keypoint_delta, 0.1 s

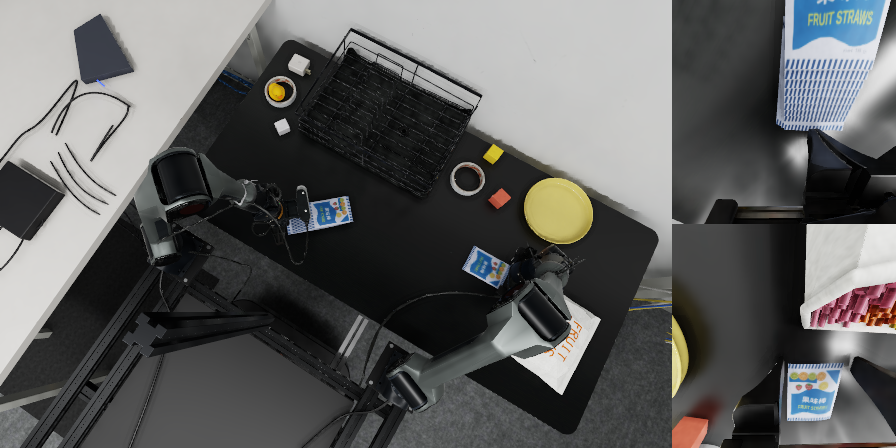R 448 1065 85, 0 100 -4, -51 -3 -86, 84. L -148 1063 236, 8 100 2, 16 0 -99, 0. Camera 1081, 0 98 21, 100 0 0

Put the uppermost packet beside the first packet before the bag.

R501500501505499506500501498 L502502500500500500500500500
